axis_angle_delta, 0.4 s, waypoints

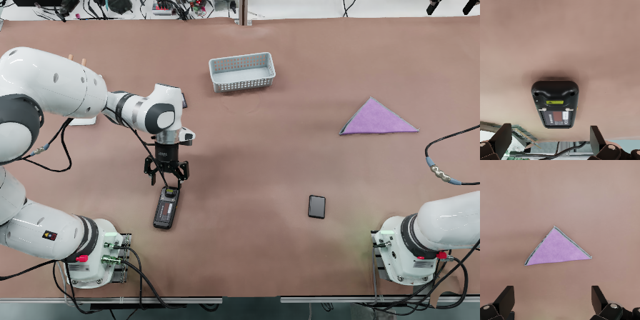R 538 -532 454, -10 -3 -99, -3 -100 3, 88. L 170 285 69, -70 12 -71, -17 -99 0, 88. Camera -98 28 1036, 35 0 -94, -1 -100 0

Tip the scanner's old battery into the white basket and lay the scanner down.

left position: -1.4 0.1 -0.4
